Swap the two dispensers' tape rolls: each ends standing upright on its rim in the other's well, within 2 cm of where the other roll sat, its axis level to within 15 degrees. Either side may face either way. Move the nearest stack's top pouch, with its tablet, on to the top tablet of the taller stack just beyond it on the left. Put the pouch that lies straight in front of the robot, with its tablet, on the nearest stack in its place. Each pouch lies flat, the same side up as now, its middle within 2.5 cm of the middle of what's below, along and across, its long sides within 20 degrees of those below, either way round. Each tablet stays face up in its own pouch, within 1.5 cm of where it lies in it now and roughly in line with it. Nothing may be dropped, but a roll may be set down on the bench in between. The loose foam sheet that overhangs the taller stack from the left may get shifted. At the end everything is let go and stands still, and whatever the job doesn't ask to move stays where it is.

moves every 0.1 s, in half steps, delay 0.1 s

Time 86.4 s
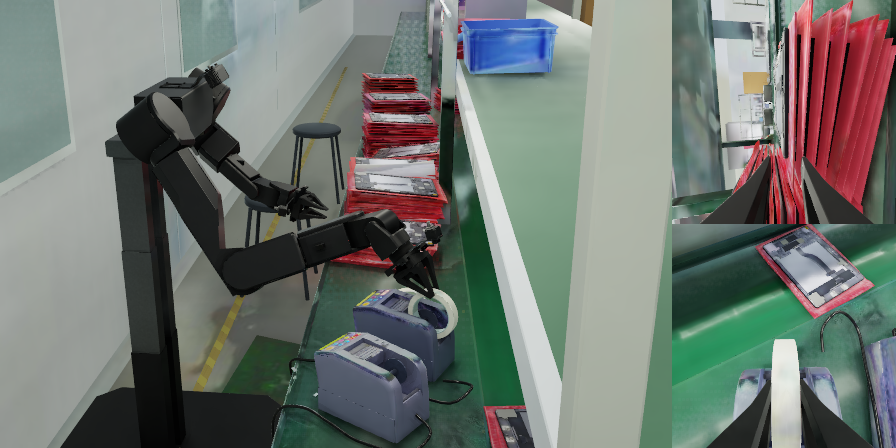C520 R548674612561569461446500416028e448663620 L491690786588519456481598505023e398636840

R498508498500500502520
R498506498
R498506498
R498506498
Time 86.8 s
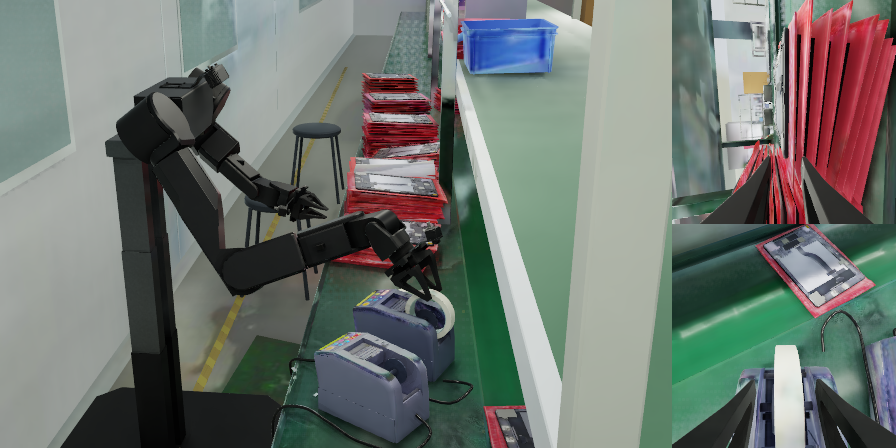C520 R548674612560570461446500416047e447664620 L491690786588519456481598505023e398636840

R498506498
R481480508
R464452520
R457422529497500494500
R458404535495496491500
R457428543495488491500
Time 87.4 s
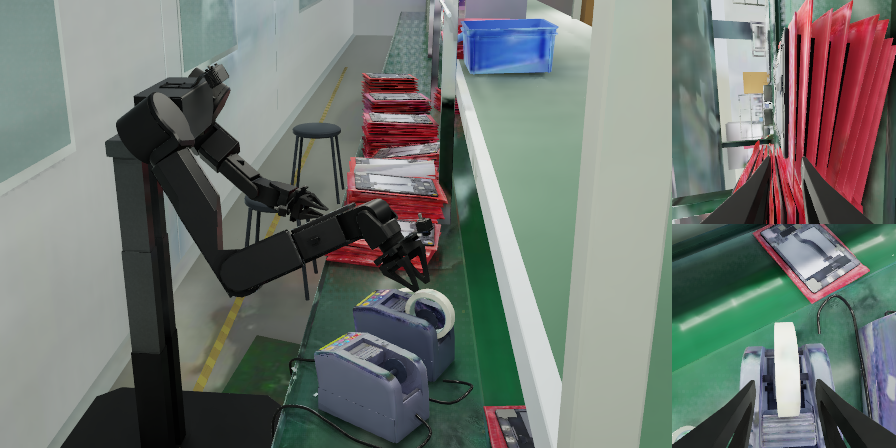C520 R540667618557573463445500417047e446665619 L491690786588519456481598505023e398636840

R460456555495480492500
R461480561496480496500
R469490562496476496500
R477494567495470494500
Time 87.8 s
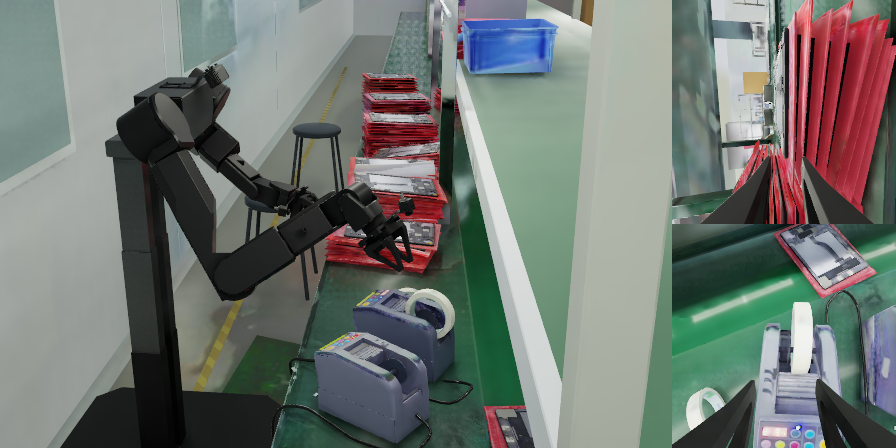C520 R533663630563572471458501409047e442667619 L491690786588519456481598505023e398636840

R481502561498472496500
R479506561498474496500
R479504567496472496500
R479504565498472496500
